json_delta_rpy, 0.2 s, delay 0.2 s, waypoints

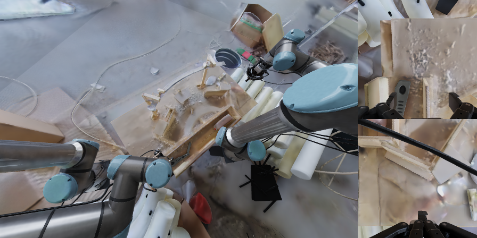R 491 -664 173, 0 0 -100, 88 47 0, 0. L 22 32 120, 3 -2 -100, 89 45 2, 88. Camera 74 -3 765, 29 -13 -95, -17 -98 9

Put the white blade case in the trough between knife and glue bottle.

{"right": {"position": {"x": -0.6, "y": -0.1, "z": 0.1}, "rotation": {"roll": 0.0, "pitch": 0.0, "yaw": -0.2}, "grip": 0.47}, "left": {"position": {"x": 0.2, "y": 0.3, "z": -0.4}, "rotation": {"roll": 0.3, "pitch": 0.2, "yaw": 0.3}}}
